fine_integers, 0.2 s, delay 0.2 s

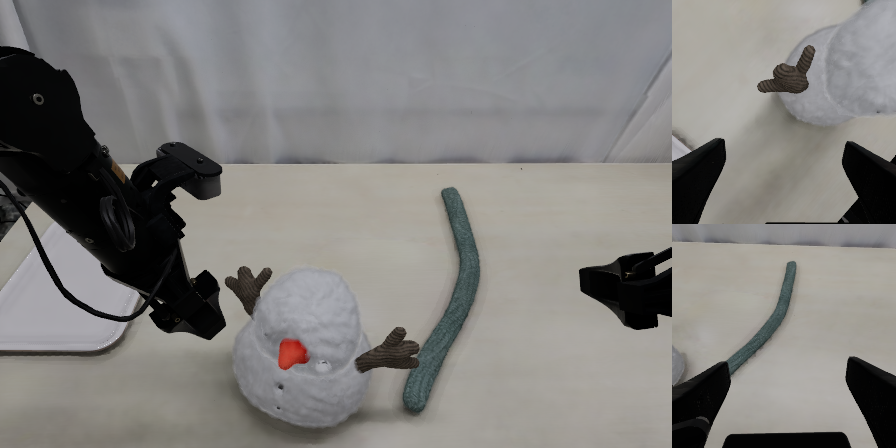R 250 -287 226, 72 12 -68, 16 -99 0, 93. L 270 134 167, 13 -25 -96, -74 -67 7, 97. Camera 5 -3 494, 75 -3 -66, -1 -100 3
24956,-28664,22561,-28098,-2242,-12293,9309,26986,13431,16667,27045,-11783,3329,9684

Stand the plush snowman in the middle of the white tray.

24965,-28646,22581,-28105,-2255,-12290,9208,24025,5726,22498,22833,-15645,6027,9747
